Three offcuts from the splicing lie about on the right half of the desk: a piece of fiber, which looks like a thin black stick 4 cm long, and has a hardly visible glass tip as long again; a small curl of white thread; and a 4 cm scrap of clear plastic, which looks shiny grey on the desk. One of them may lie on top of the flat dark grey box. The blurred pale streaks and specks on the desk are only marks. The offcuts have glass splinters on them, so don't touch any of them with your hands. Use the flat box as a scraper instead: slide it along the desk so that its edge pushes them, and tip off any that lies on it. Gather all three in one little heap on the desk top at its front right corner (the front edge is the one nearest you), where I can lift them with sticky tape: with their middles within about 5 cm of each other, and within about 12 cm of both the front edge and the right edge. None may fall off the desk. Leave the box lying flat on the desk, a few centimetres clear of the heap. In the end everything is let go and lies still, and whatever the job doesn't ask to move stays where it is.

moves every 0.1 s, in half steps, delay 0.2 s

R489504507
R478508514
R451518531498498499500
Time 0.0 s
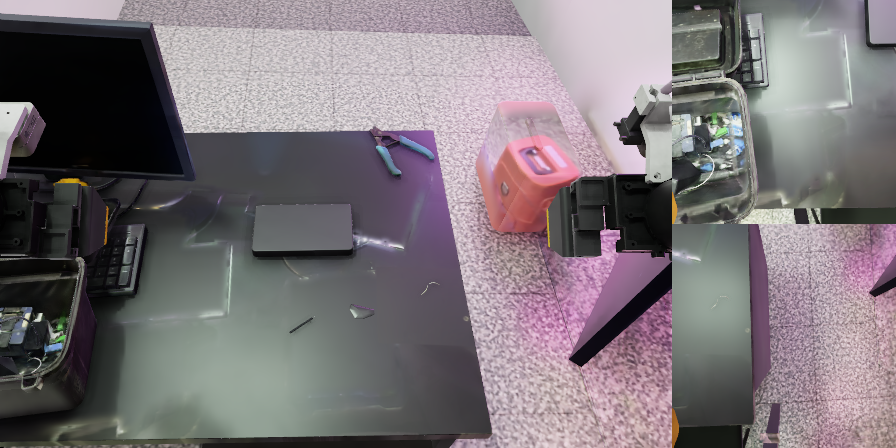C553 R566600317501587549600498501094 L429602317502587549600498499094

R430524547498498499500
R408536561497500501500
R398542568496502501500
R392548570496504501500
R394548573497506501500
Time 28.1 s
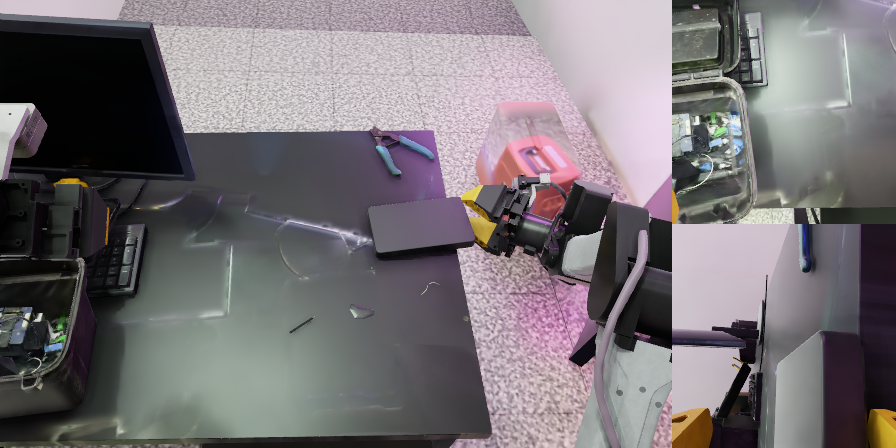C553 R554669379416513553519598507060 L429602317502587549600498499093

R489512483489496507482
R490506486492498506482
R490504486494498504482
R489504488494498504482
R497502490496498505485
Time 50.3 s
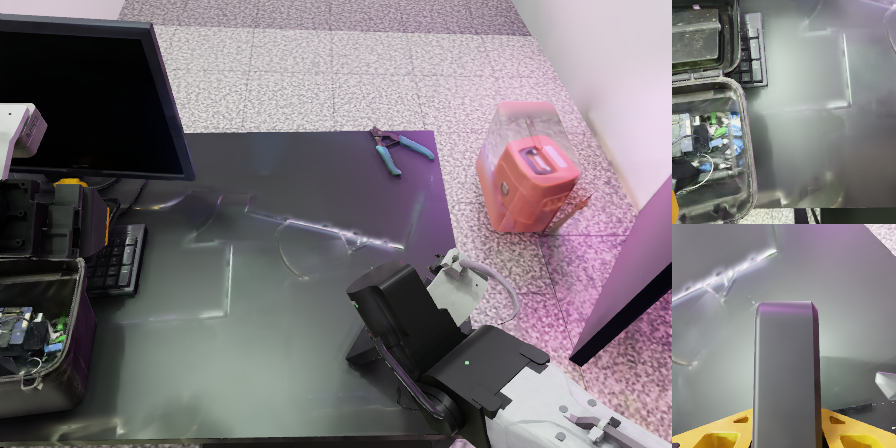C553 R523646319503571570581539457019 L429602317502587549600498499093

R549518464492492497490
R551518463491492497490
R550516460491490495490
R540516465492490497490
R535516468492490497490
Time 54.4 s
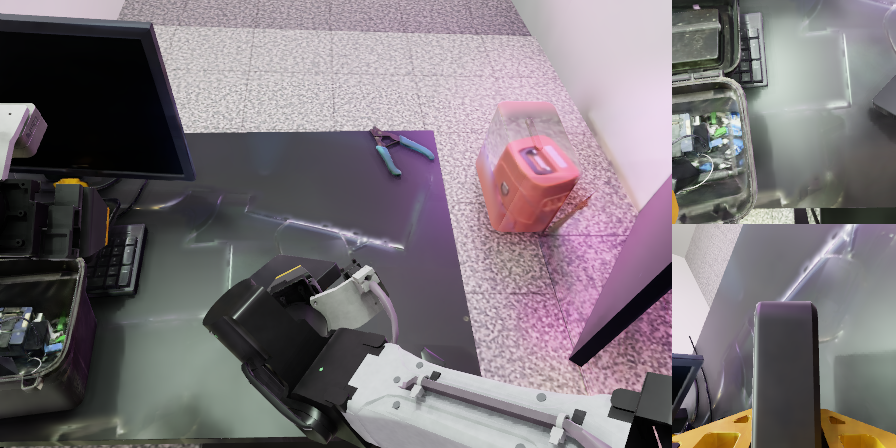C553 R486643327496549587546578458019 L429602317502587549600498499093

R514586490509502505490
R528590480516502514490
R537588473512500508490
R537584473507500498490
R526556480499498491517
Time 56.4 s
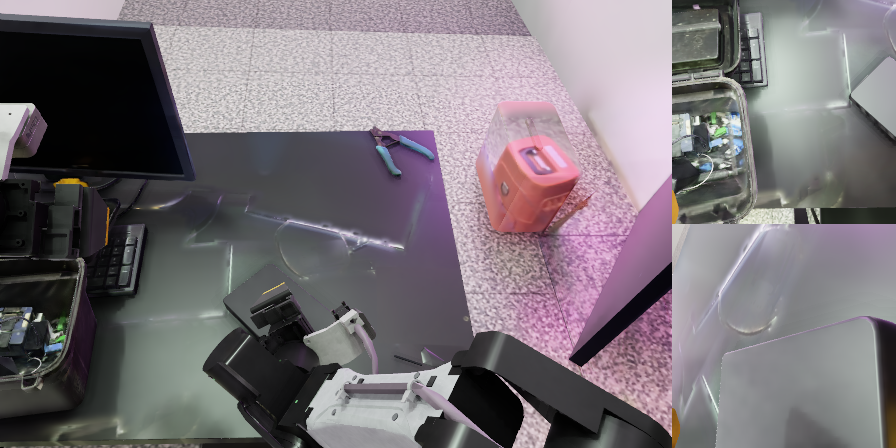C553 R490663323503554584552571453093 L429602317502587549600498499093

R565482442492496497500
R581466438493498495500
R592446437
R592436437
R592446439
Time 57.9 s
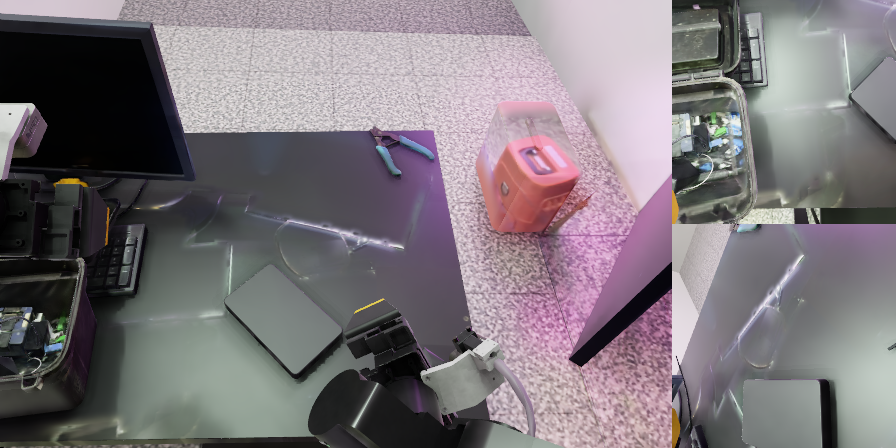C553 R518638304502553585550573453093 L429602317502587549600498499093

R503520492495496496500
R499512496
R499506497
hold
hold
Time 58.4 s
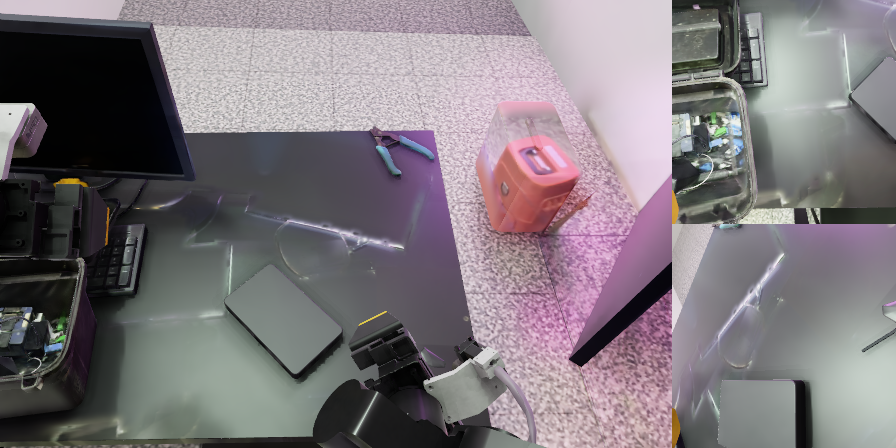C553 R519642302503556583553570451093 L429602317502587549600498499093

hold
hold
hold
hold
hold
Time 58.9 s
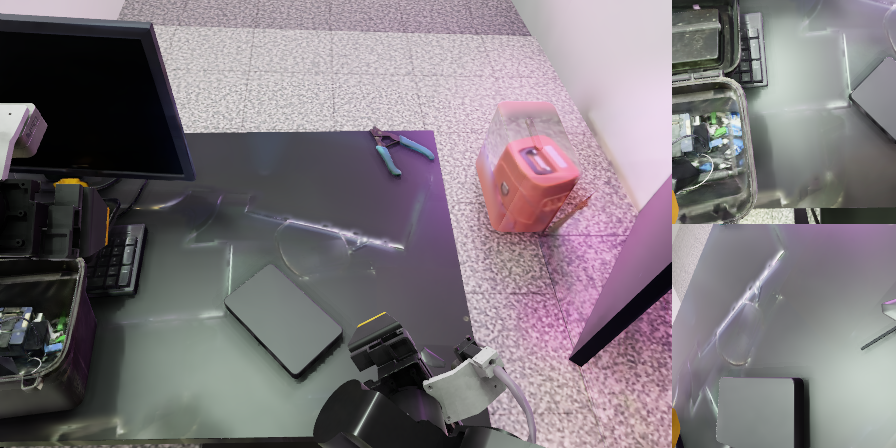C553 R519642302503556583553569451093 L429602317502587549600498499093

hold
hold
hold
hold
hold
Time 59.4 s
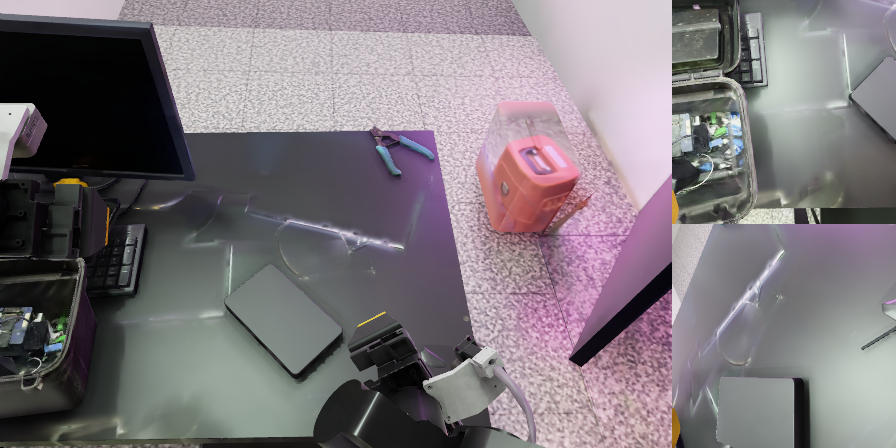C553 R519642302503556583553569452093 L429602317502587549600498499093

hold
hold
hold
hold
hold
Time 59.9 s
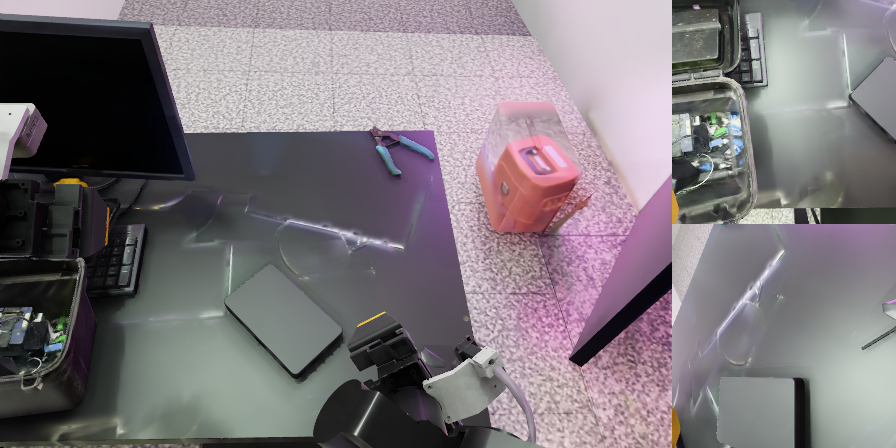C553 R519642302503556583553569452093 L429602317502587549600498499093

done
